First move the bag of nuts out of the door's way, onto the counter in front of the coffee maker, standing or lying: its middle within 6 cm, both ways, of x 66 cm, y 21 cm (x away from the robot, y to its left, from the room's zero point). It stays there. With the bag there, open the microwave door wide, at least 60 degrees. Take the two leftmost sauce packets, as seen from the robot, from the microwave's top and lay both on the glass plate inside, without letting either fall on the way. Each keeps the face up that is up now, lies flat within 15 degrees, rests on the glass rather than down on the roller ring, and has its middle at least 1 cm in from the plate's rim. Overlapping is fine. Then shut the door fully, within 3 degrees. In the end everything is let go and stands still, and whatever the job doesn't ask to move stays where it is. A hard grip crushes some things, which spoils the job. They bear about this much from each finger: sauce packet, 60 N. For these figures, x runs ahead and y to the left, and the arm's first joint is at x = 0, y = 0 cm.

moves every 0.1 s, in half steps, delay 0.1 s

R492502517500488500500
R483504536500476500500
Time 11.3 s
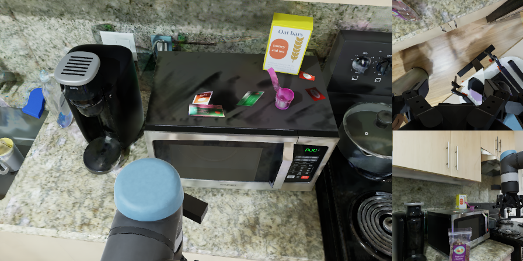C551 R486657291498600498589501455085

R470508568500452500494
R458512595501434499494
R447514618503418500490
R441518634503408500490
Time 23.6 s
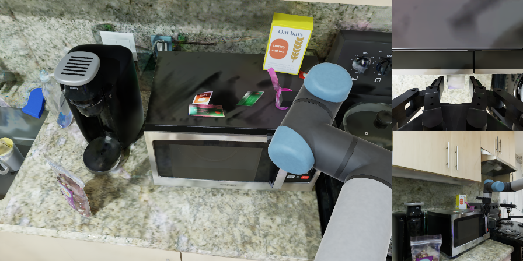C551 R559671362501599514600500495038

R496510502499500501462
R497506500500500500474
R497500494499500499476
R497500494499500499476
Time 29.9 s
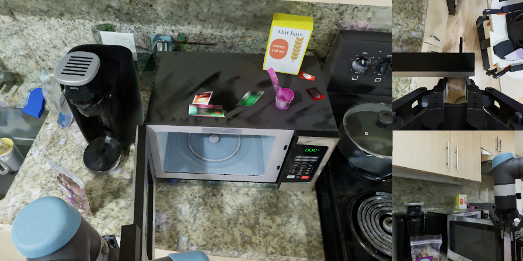C551 R465672289514599501507500400024

R500490497500500500539
R500462497500500500533
R499434499500500500518
R503382503503496500505
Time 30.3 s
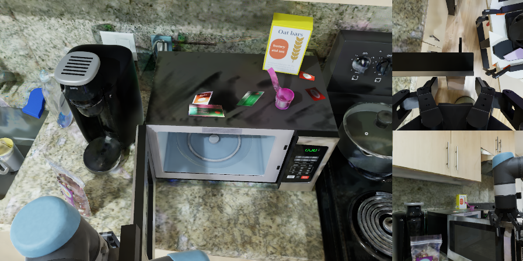C551 R465670289514599500507499400062

R504340507503494500500
R521346539514470500500
R539366569524448498500
R554408600534428496500
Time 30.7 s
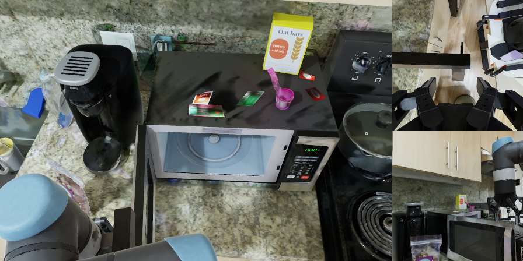C551 R466654291514599504514502401063

R566442619539414496500
R572464631544406494500
R574480635545402493500
R575488636545402493500
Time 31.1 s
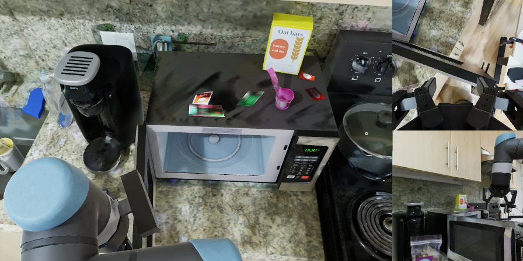C551 R473648306509597524548517414063

R575492636546400491500
R575492636546400491500
R575494636548400493500
R577494635548400493500
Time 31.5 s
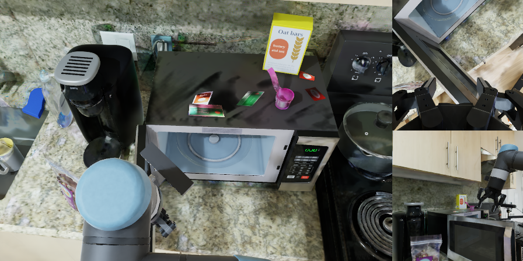C551 R481648323497590543579529445063

R577494635548400493500
R577494635548400493500
R575494633548400493500
R575494633548400493500
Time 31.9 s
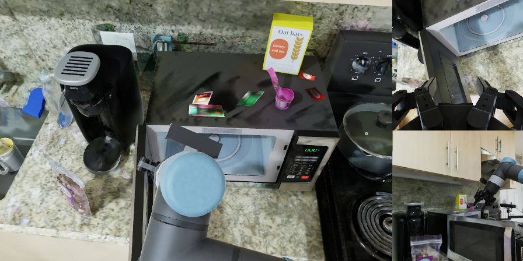C551 R490648339477581554593534489063

R575494633548400496500
R577492635548402496500
R577492635548402496500
R577492635548402496500
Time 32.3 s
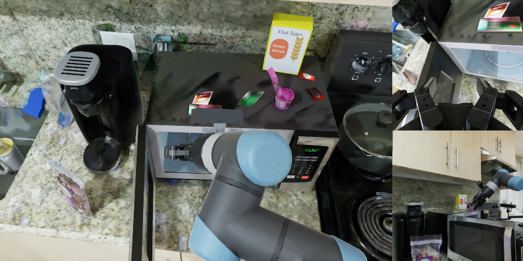C551 R498648355455571554589530535063

R575492633548402496500
R575494633548402496500
R575494630547404497500
R568496618542412496500
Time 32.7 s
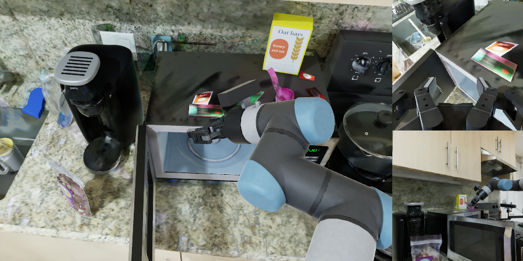C551 R506648371436563543567518572063

R562496604538422497500
R551496586532436497500
R543496571527446498500
R531494548518462498500
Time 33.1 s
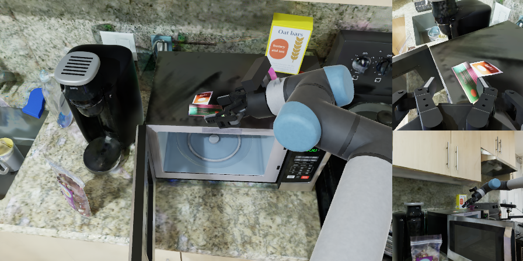C551 R513648383425559531543506590063

R521494530511476500500
R513494515506486500500
R507496507503494500500
R503496503
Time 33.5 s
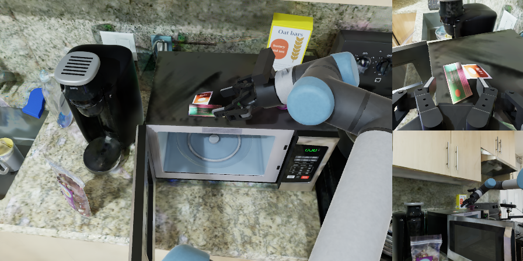C551 R516648387422557525531501595063

R503496500
R501496499
R501496499
hold
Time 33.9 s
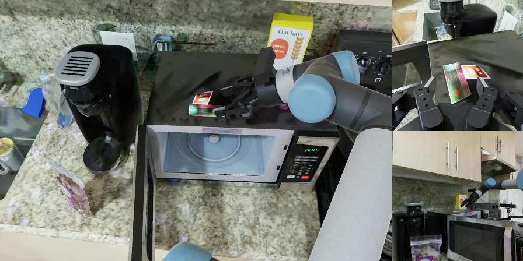C551 R516648388422557525530501595063

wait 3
R480508506500502500500
R458520513500504500500
R451532514500506500495
R450540513500506500495
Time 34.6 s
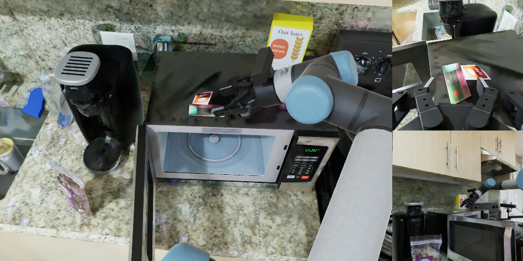C551 R514649388422557525531500595063

R461538510500504500495
R473532505
R483524503
R489516500
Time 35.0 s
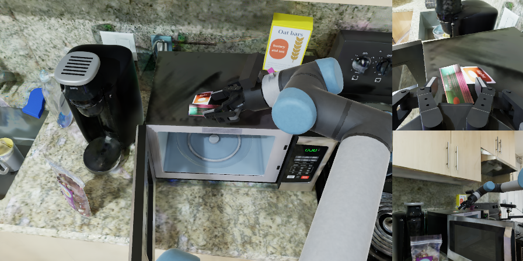C551 R510654390423558527533500594058

R492512500
R493508499
R493504499
R493502499
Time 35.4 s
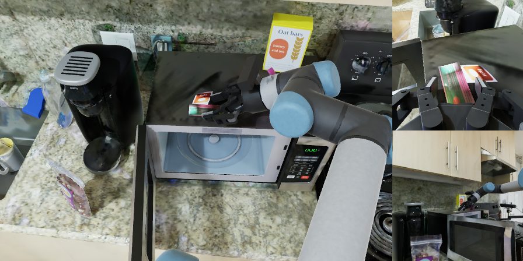C551 R510655390423558527533500594058

R494500500
R494500500
R494500500
R496500499
hold
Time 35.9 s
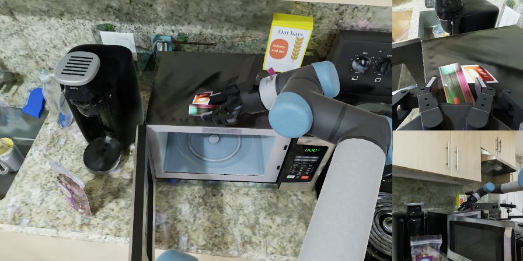C551 R509655390423558527533500594058

hold
hold
R501502501
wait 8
R500504500
R500504500
R500504500
hold
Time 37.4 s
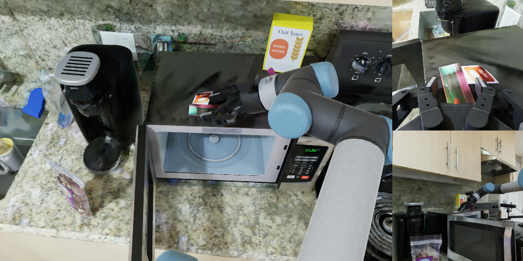C551 R509655390423557527533500594058

hold
hold
hold
R500502497500500500460
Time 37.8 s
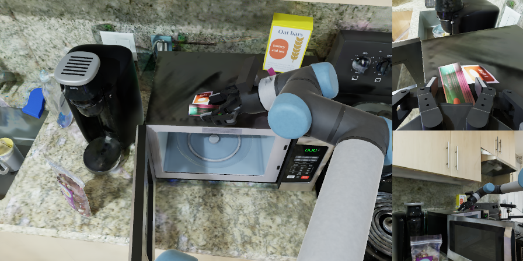C551 R509656390423557527533500594058

R500502497500500500460
R500502497500500500460
hold
R503498494500500500460
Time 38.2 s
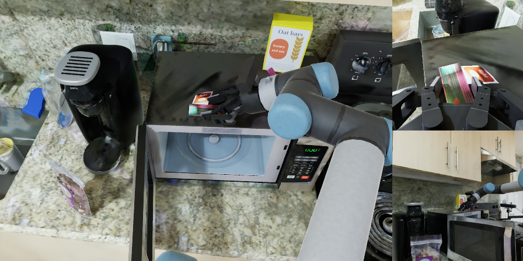C551 R509655390423557528533500594044

R505494494500500500460
R505494494500500500460
R505494494500500500460
R504494496
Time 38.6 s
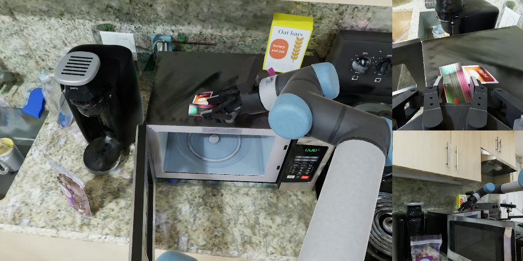C551 R509655389423557527533500594041

R503494497
R503494497
R503494497
R503494497
R503494497
R503494497
R503494497
R501494499
R501494499
R500496500
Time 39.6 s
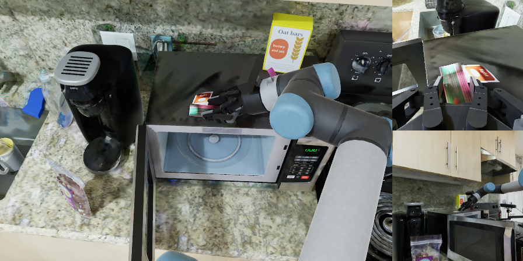C551 R509655389423557527533500594041

hold
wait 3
R498474496500504500490
R498448487500510500490
R493446455500536500490
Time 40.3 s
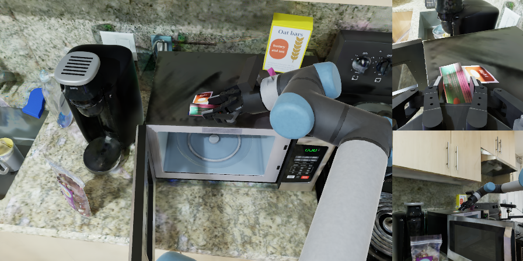C551 R509653389423557528534500594041

R488452425500560500490
R485468407499574501490
R482480399499580501490
R483490404500574503490
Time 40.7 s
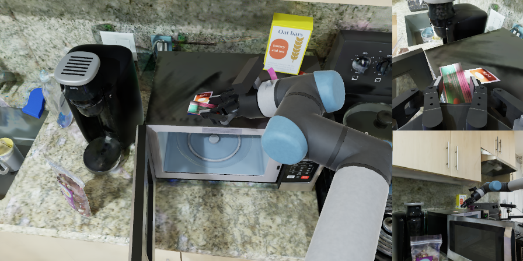C551 R508647382431558543552499585041

R484498414500566503490
R488504428500556503490
R489508438500550503490
R492512446499544501490
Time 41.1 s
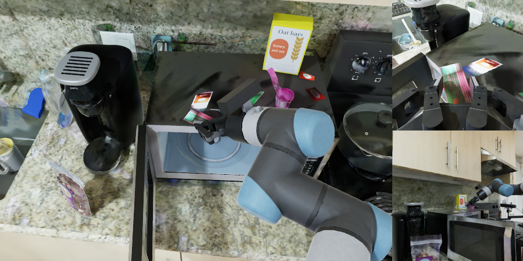C551 R506646371447558562576499565041

R494514454499540501490
R493518461499536501490
R493520463500534500490
R492524468500532500490
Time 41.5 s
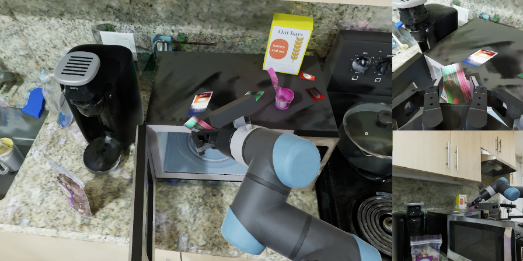C551 R506647365458558570585500552041

R493528472500530500490
R493532475499528501490
R494534478499526501490
R494538480499526501490
